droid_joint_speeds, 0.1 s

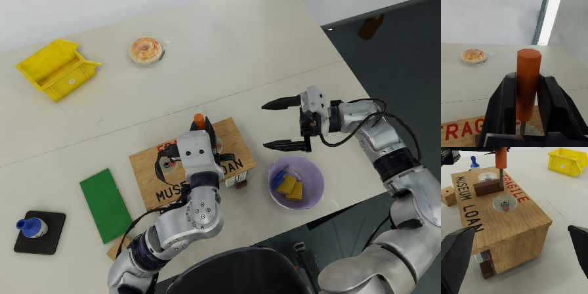R joints -34 -74 22 16 64 0 69, 314 -177 184, 35 91 -24, 93 -36 0, 82. L joints -52 11 -39 -28 -61 38 73, 342 -47 223, 96 -27 -7, -26 -96 12, 15. Camera 82 8 688, 40 -14 -91, -34 -94 0

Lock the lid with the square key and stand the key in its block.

[0.00, 0.00, 0.00, 0.00, 0.00, 0.00, 0.00, 0.00, 0.03, -0.11, -0.27, 0.24, 0.29, -0.05, 0.10, 1.00]
